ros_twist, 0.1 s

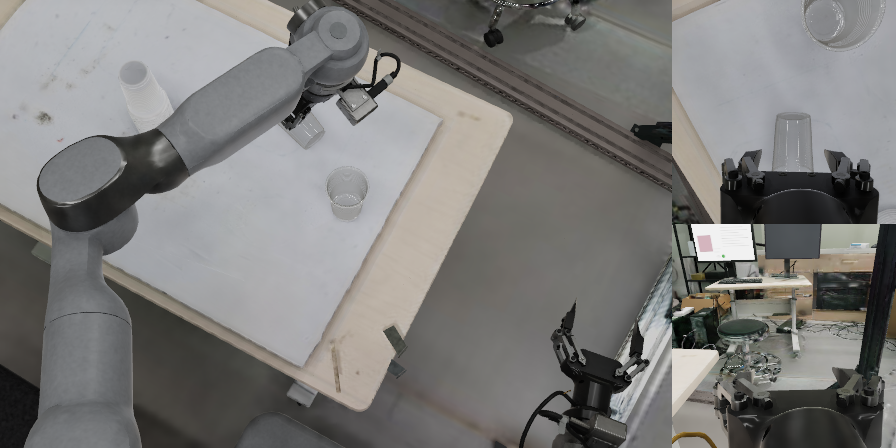R 535 -214 147, 95 13 -28, 14 -99 0, 88. L 631 336 111, 9 21 -97, -94 35 -1, 71. Camera 120 10 1271, 29 16 -94, 47 -88 0

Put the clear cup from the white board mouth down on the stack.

right_twist: {linear: {x: 0.000, y: 0.000, z: 0.000}, angular: {x: 0.00, y: 0.00, z: 0.00}}
right_gripper: {position: 0.088}
left_twist: {linear: {x: 0.001, y: 0.029, z: -0.101}, angular: {x: 0.01, y: 0.02, z: 0.02}}
left_gripper: {position: 0.065}
